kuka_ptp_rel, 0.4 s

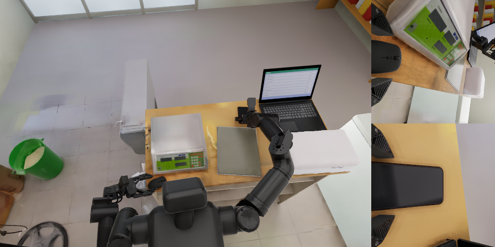R joints 75 -130 -54 -62 -124 34 -16, 647 -454 4, 53 -9 -84, -16 -99 1, 89. L joints 34 23 26 -142 10 25 -78, 263 156 43, 27 -87 -42, -95 -30 2, 68. Camera -98 -18 1207, 53 -3 -85, -9 -100 -3

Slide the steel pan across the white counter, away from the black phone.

R: PTP_REL {A1 -3.56, A2 9.13, A3 0.11, A4 -14.30, A5 -0.60, A6 -0.47, A7 -7.80}
R: GRIP(89.3)
L: PTP_REL {A1 -0.68, A2 -2.34, A3 8.94, A4 -10.86, A5 4.66, A6 13.49, A7 1.17}
L: GRIP(69.3)
